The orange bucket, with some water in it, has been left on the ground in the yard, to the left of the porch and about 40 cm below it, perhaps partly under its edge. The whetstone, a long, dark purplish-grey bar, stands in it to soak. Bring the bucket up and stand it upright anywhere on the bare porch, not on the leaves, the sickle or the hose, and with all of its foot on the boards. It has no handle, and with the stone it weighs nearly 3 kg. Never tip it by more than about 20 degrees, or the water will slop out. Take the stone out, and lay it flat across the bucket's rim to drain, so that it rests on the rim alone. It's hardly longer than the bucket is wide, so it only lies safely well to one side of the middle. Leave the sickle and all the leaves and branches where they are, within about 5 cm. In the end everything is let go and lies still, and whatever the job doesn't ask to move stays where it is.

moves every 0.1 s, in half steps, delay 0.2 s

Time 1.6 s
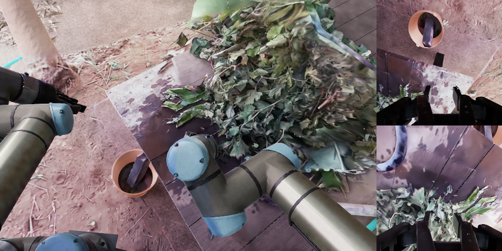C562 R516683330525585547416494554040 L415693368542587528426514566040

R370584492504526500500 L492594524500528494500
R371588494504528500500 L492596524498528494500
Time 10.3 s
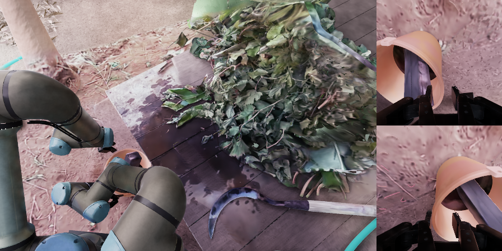C562 R434795322541588525477483596036 L422792372546588491477522595035

R526552505 L526546494
R525550510 L526550494
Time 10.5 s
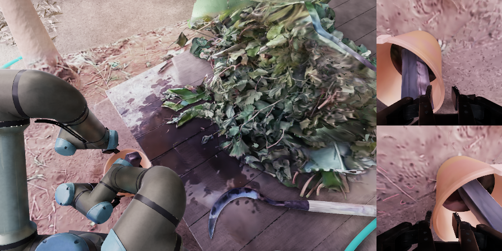C562 R436798322540588525478483596036 L425795372544589490479521595035

R524552508 L526550494
R524552508 L528550494
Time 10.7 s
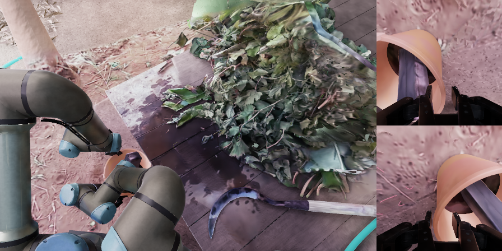C562 R438803323540588525478483596036 L427801372544590490479521596035

R524550508 L525548492
R517532504500500500464 L518530495500500500464
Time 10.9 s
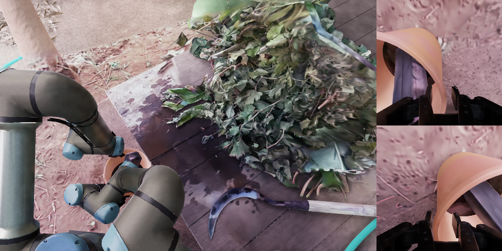C562 R440808324540588525478483596036 L430805371543590490479521596035

R509516501500500500464 L508512499500500500464
R504506499500500500464 L503500501500500500464
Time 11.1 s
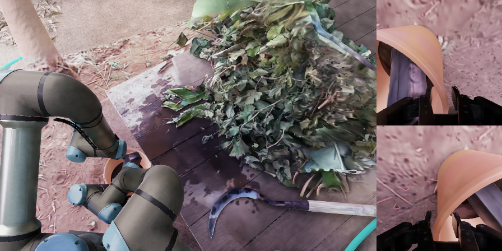C562 R442811325540588525478482596035 L432809370543590490479521596035

R504506499500500500481 L500500500500500500481
R504504499500500500491 L502500499500500500491
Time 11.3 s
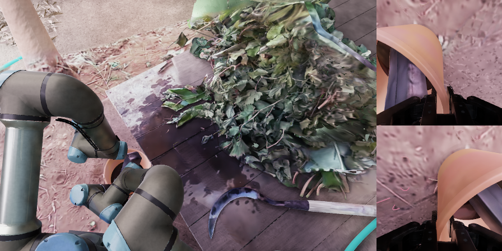C562 R442811325540588525478483596009 L432809371543590490479521595009

R504504499500500500491 L502500499500500500491
R504504499500500500491 L502500499500500500491
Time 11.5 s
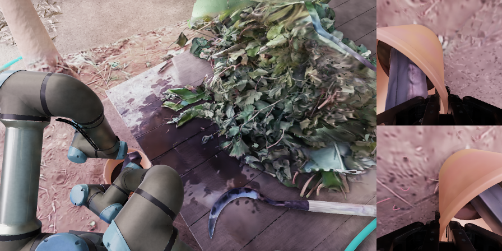C562 R442811325540588525478482596009 L432809371543590490479521595009

R504504499
R502504499
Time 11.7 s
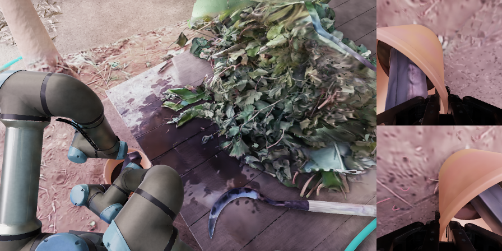C562 R442811325539588525478482596009 L432809371543590490478521595009

R502504499
R502504499
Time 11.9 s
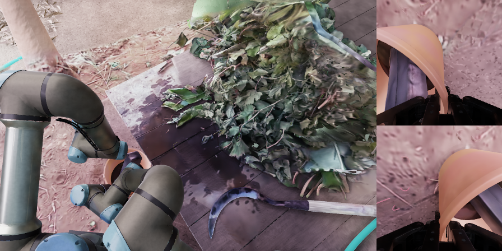C562 R442811325539588525478482596009 L432809371543590490479520596009

R502504499
R504504499
R504504499
R502504499
R502504499
R502504499
R496488501 L499492498
R491474504 L497486497
R491468504 L495478498
R484464508 L494474502
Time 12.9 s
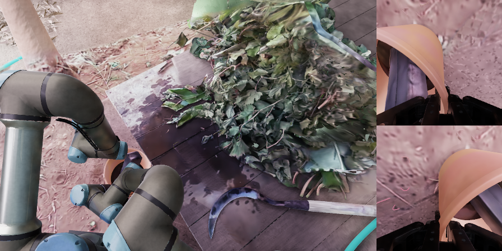C562 R442811325540588525478483596009 L432809370543590490479520596009

R488474509 L496482500
R492484507 L497492499
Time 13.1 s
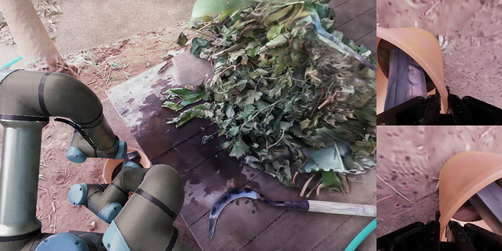C562 R441808325540588524478483596008 L431806371543590491479520596007

R492490507
R492492507
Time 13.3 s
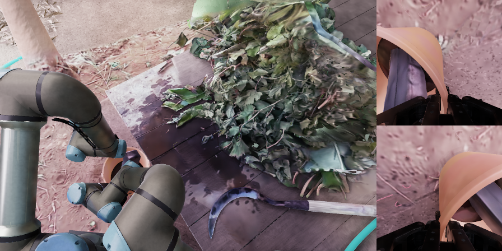C562 R441807325540588524478483596008 L431805371543590491479520596007

R492492507
R492492507
R492490507
R492490507
R492492507
R492492507
R492492507
R492490507
R492492507
R482482505 L488488496
R472472505 L479480495
R456454502 L461466494496498500492
